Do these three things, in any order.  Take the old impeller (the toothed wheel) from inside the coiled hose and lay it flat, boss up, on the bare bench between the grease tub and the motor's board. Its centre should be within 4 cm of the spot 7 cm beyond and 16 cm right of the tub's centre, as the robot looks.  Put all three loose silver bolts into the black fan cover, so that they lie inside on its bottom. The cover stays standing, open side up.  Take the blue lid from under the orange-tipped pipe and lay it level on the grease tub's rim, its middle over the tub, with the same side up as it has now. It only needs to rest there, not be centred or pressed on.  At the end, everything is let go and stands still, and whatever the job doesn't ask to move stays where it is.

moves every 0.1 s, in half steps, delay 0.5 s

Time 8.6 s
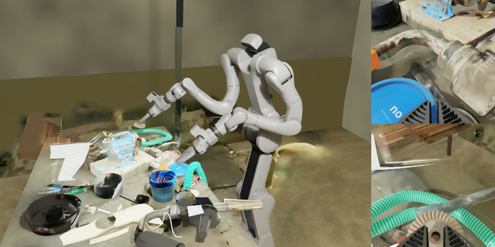C520 R427687766424563515521501598018e563659748 L486705667421560486486504599007e635659662

R560502379495464502490 L472440436504508506494
R560504379496464500490 L468448431504510506494
R559504381494464500490 L465458421500512504494
R558500378494464500490e501498554 L466468419499512502494
R550500376496466499490e482500538 L467478415496512499494
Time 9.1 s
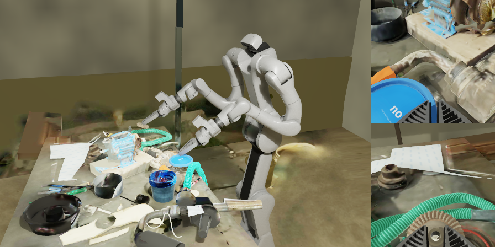C520 R437683742418557489489502599018e576663765 L487691660421560488487502599007e632659657

R541502379500468500490 L467480417496512499494
R527498374503472499490 L465482415496514499494
R521498369503474497490 L466482413496514499494
R502492367506478496490 L466482413494512500494
R493490368507480494490 L468486418494512500494
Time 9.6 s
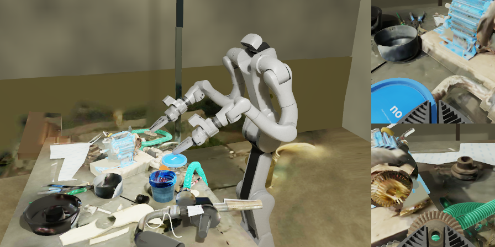C520 R452683707427556460456507590018e576663772 L479683638419559497497500600007e624657639

R482484363509484493490e379480419 L477504442496508499494
R473484364511486493490e365466422 L483518460
R454486370517488495490 L490524486
R450480371517490495490 L496526499
R459490370515490493490 L499524504
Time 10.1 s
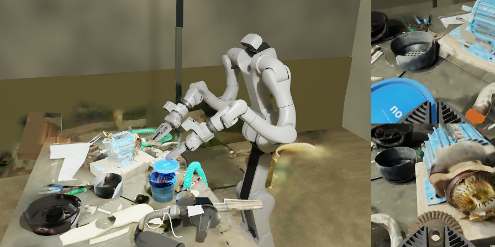C520 R456684678439561450440505580018e562662763 L473681620420560503506503600007e619651623

R464504374514490490490 L499522502
R470540408512494492490 L497512501
R475568440509496493490 L498504499e507494494
R481592476508498495490 Le505492491
R482592496506500496490
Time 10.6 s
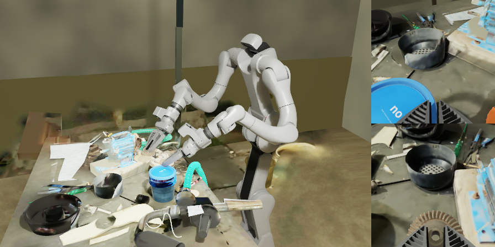C520 R449686642451573453431499572018e536651740 L471687615421561504508504600007e619648618

R488580504e484498513
R490564503 L499500504
R490542503
R493530502
R497514501
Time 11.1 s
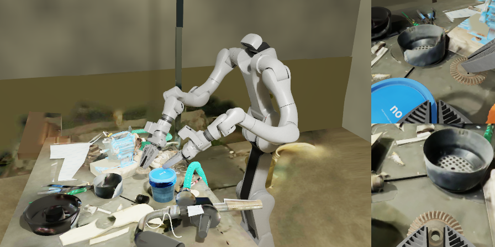C520 R445703631456579457428498570018e526641731 L471688614421561503507504600007e620648618

R497506501
hold
hold
R500502500501500498520 L500500500500502500519
R500502500501500498520 L500500500500502500519
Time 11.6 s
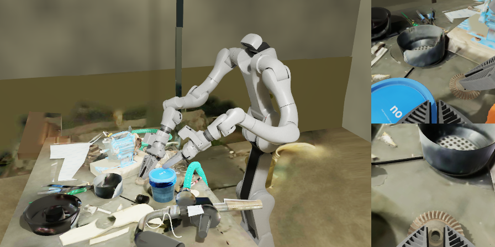C520 R444713632457580458429498570018e525642733 L471688615421561504508504600007e620647618

R501498498500500500518 L500500500500500500516
hold
hold
hold
hold
hold
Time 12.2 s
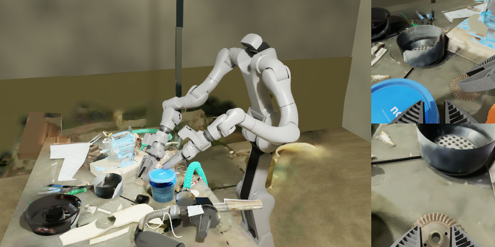C520 R444713632457580458429498570035e525642733 L471688615421561504508504600024e620647618

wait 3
R501478503497502501500 L501474496
R505456504497502503500 L502448494
R507418509493504506500 L510406489
R510392514490506509500 L522380487
R517392540489510513500 L569420493503498497506
R523404566489512513500 L613474501507494492506e610426468
R529438596489512513500 L650522504508492484507e641428493
R527466617491514512500 L667540510508492479505e646432515
